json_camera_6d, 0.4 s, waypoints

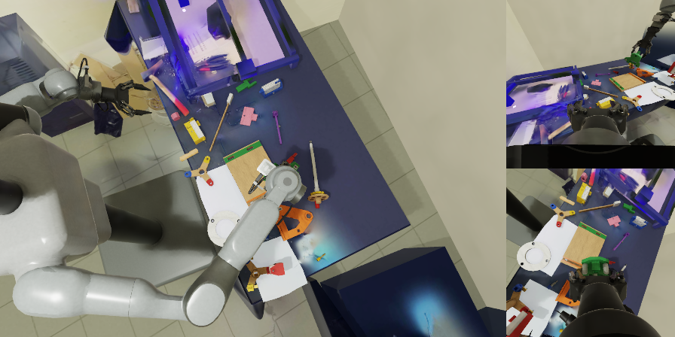R 82 28 1196, 0 -3 100, 59 -81 -2, 74. L -380 -248 1235, 82 4 57, 10 97 -21, 89. Camera 1344, 0 -25 -97
{"right": {"position": [0.082, 0.028, 1.196], "rotation": [-0.806, -0.591, -0.019, 0.592, -0.806, -0.019], "gripper": 0.074}, "left": {"position": [-0.380, -0.248, 1.235], "rotation": [0.565, -0.226, -0.794, 0.098, 0.973, -0.207], "gripper": 0.089}}

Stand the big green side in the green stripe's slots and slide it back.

{"right": {"position": [-0.002, -0.043, 1.247], "rotation": [-0.544, -0.759, -0.358, 0.803, -0.594, 0.039], "gripper": 0.033}, "left": {"position": [-0.380, -0.248, 1.235], "rotation": [0.565, -0.226, -0.794, 0.098, 0.973, -0.207], "gripper": 0.089}}
